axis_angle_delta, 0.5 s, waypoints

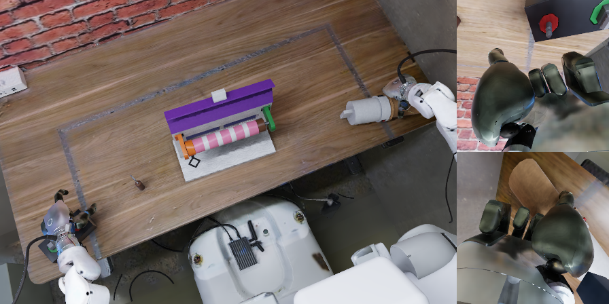R 406 -587 49, -23 -7 -97, -96 20 21, 71, tips 36 -121 244, 36 -207 245, 32 -140 150, 53 -143 142, 67 -149 120. L 484 480 111, 40 -39 -83, 71 70 2, 82, tips -16 122 242, -17 219 239, 4 149 142, 22 153 132, 41 163 118. Camera 101 162 1357, 28 -12 -95, -39 -92 0

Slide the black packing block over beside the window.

right position: -0.2 0.3 -0.3; rotation: 0.68 0.70 0.19 0.5; gripper: 2.7; thumb: 0.0 0.0 0.0; index: 0.0 0.0 0.0
left position: -1.1 6.9 -0.2; rotation: 0.39 0.38 -0.84 10.0; gripper: 9.4; thumb: -0.2 -0.4 0.0; index: -0.2 0.5 -0.1
